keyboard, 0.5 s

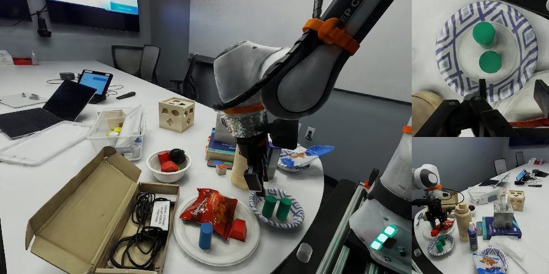R 174 330 411, 37 93 -1, -38 14 -91, 53. Camera 444, 3 44 90, 100 -8 0

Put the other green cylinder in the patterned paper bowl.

> a56 r65 s12 k2 q5 j7 z34
